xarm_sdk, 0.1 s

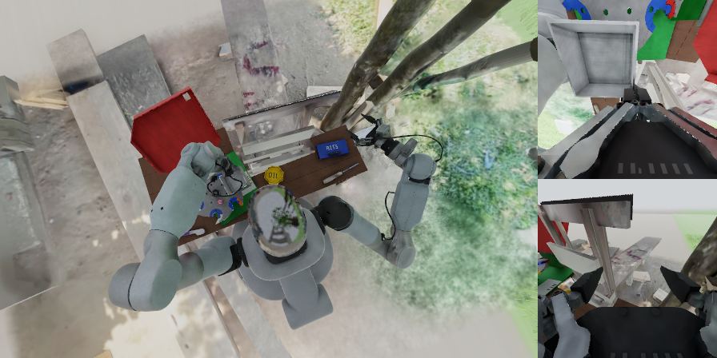R 296 -450 725, 90 38 -23, 39 -92 0, 92. L 314 69 660, 4 -28 -96, 99 13 0, 3. Camera 51 23 1626, 17 -7 -98, -37 -93 0
right.set_servo_cartesian([296.4, -450.3, 725.1, -179.3, -76.7, 22.3])
right.set_gripper_position(850)
left.set_servo_cartesian([313.8, 68.6, 659.6, 179.9, 16.7, 97.2])
left.set_gripper_position(26)

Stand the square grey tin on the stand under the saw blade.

left.set_servo_cartesian([313.8, 33.5, 654.7, 180.2, 19.3, 95.3])
left.set_gripper_position(0)
